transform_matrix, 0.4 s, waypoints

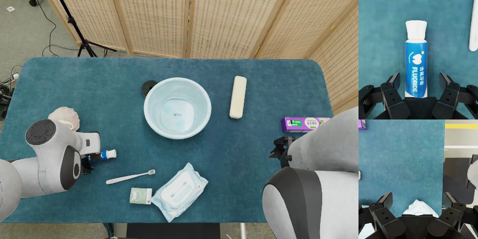R 324 -246 293, -4 -1 -100, -100 -3 4, 85. L 381 334 33, 0 1 -100, -97 -23 0, 66. Camera 241 3 856, 36 1 -93, 5 -100 1
right matrix: 0.029 -0.999 -0.039 0.324 -1.000 -0.029 -0.008 -0.246 0.007 0.039 -0.999 0.293; gripper: 0.085
left matrix: 0.235 -0.972 0.002 0.381 -0.972 -0.235 0.010 0.334 -0.009 -0.004 -1.000 0.033; gripper: 0.066

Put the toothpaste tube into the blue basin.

left matrix: 0.224 -0.974 0.004 0.385 -0.974 -0.224 -0.002 0.332 0.003 -0.003 -1.000 0.026
